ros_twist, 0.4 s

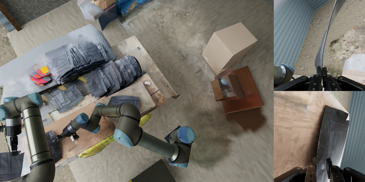R 545 342 46, 12 82 -56, -11 57 82, 21. L 524 502 318, -64 55 -54, 72 19 -66, 5. Camera 18 6 1372, 34 -26 -91, -61 -79 0

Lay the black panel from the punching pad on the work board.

right_twist: {linear: {x: -0.008, y: -0.040, z: 0.064}, angular: {x: 0.00, y: 0.00, z: 0.00}}
right_gripper: {position: 0.022}
left_twist: {linear: {x: 0.000, y: 0.000, z: 0.000}, angular: {x: 0.00, y: 0.00, z: 0.00}}
left_gripper: {position: 0.000}
